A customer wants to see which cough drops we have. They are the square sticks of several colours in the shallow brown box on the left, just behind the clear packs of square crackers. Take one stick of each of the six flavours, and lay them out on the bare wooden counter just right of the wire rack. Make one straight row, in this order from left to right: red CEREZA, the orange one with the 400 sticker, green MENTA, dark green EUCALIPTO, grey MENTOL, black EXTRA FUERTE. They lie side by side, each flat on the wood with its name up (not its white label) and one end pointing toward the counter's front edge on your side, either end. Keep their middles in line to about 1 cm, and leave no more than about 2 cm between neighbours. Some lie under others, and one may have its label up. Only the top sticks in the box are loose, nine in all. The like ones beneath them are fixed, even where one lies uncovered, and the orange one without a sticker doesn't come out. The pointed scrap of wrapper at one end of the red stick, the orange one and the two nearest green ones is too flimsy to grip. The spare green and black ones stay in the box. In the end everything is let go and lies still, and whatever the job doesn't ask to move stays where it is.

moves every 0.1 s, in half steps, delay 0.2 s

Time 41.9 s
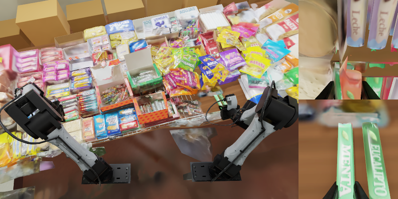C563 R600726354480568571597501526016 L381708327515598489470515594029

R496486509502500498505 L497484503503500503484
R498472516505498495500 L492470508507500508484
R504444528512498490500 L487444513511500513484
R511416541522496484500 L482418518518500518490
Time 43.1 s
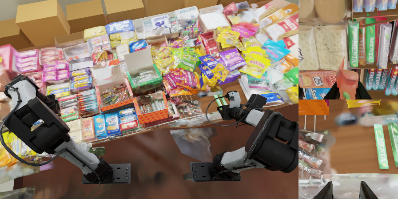C563 R585695338477578558597513521035 L394682326505600499478502598017

R402370519538486484500 L671468505489516495490
R381392519531480490500 L666468508490518498490
R354410513525470497500 L664466510492522498490
R340414510522462501500 L662466507492526498490
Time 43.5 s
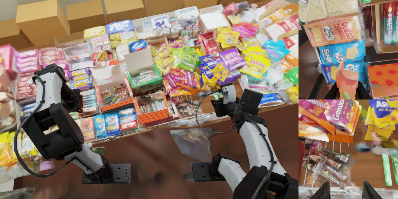C563 R567673340475566571594499534035 L423677328507599490496510599017

R326420498520454502500 L659466505490530498490
R317420492520450504500 L656460508490532498490
R316432482513448505500 L655460530498536498490
R317444474507448504500 L654470542500538498490
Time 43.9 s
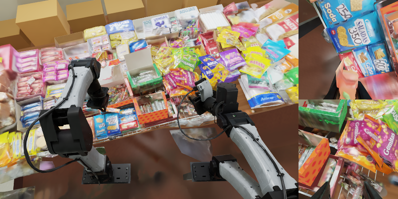C563 R535661339452559565579496562035 L451672327505598480520519596017

R326450474505452503500 L663478561509540496490
R329450474505456503500 L671482577516540493490
R390476490502474500500 L616484557513524495490
R448500503498490498500 L556488527507508497490
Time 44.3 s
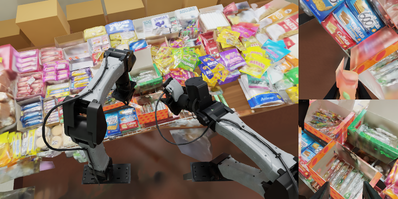C563 R503656333433558546554497584035 L478670336502598482546515588017

R486512509499500496500 L512488509
R493506511500502498500 L502486509504494501490
R494494509 L502486509504494501490
R494488507 L502486509504496501490
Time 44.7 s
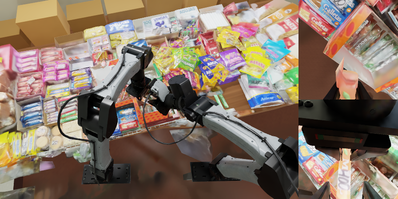C563 R497659332432562540550498587035 L486670338503599483551513585017

R496484507 L501490506
R497484505 L499496504
R497484505
R497484505
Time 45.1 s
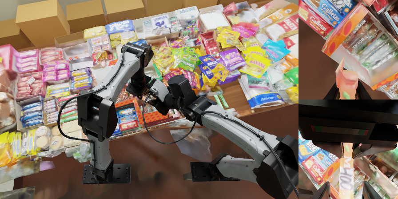C563 R497660333433562540550498587035 L486668339503599485550512586017

R497486505
R497486503
R498490502
R498492500
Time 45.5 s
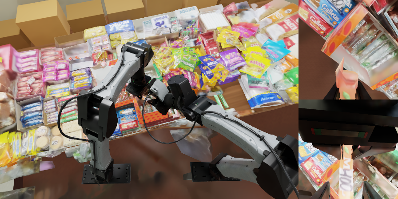C563 R497659333432561541550497586035 L486668340503599485549512586017

R498494500
R500494500
R500496500
hold
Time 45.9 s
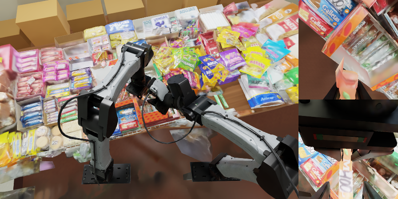C563 R496658334432561541550497586035 L486668340503599485549512586017

hold
R500524500493502494500
R498552502484504488500
R498562502483504486500
R500566500483502486500
R502544498488502489500
R502530498491500494500
